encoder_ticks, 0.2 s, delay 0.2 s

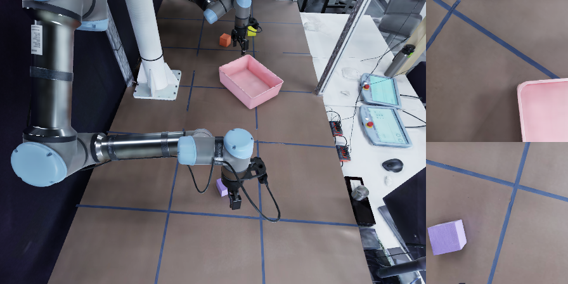R joints 87 -96 102 -94 132 -11, 450 -795 217, -2 -5 -100, 24 -97 4, 87. L joints -40 -127 -99 -81 -116 -92, 485 177 145, 0 3 -100, 55 -83 -3, 88. Camera 412 -1133 1017, -4 58 -82, 100 7 0
3042,954,3204,979,3545,1921,87,1592,599,923,1123,734,1000,88

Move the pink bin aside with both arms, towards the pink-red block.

3042,954,3204,979,3545,1921,87,1634,564,925,1124,752,920,88
